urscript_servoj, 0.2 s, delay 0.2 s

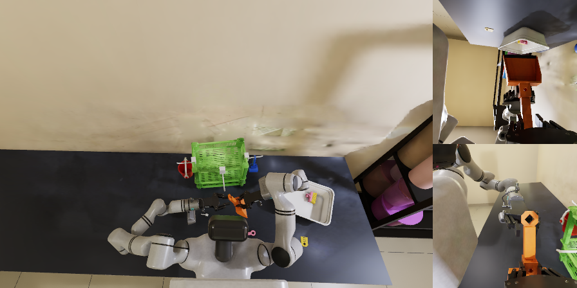R joints 115 70 95 -96 67 -96 19, 248 -77 308, -14 82 -56, 99 11 -8, 24. L joints -8 -81 119 110 34 44 91, 243 -14 349, 14 -99 2, 98 14 -11, 29. Camera -126 14 1422, 54 2 -84, 3 -100 -1
servoj([2.0105, 1.2232, 1.6621, -1.6775, 1.1669, -1.6755, 0.3383]) # right
rq_move(160) # right
servoj([-0.1417, -1.4140, 2.0685, 1.9228, 0.5861, 0.7605, 1.5860]) # left
rq_move(140) # left

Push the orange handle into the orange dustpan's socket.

servoj([2.0102, 1.2237, 1.6594, -1.6771, 1.1647, -1.6717, 0.3394]) # right
rq_move(253) # right
servoj([-0.0817, -1.2775, 1.9378, 1.9799, 0.4857, 0.8384, 1.5359]) # left
rq_move(142) # left
